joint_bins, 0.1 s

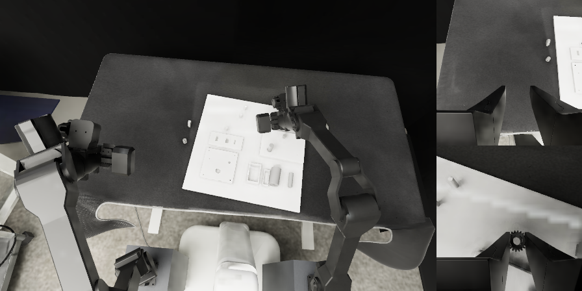R joints 13 121 90 -25 -1 -2, 518 -126 56, 54 15 -83, 26 -96 0, 13. L joints 31 67 78 -67 21 27, 266 337 262, 63 -4 -77, -5 -100 1, 24. Camera 19 55 854, 43 2 -90, 8 -100 2

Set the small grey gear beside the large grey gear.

121 118 112 133 129 128 22 128 128 128 128 128 128 73
